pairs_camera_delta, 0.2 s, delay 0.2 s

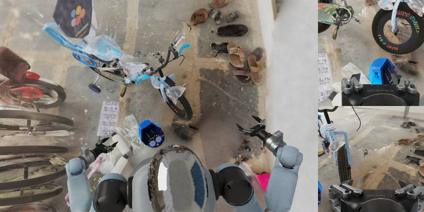R 480 77 1129, -36 -51 78, 89 -43 13, 104. L -303 224 1312, 50 -36 78, 86 31 -41, 72. Camera 1659, -2 -32 -95

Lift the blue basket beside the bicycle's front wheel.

L: position x=+62 y=+32 z=+96 rotation rx=-5.6 ry=+5.4 rz=+1.7 grip=-17
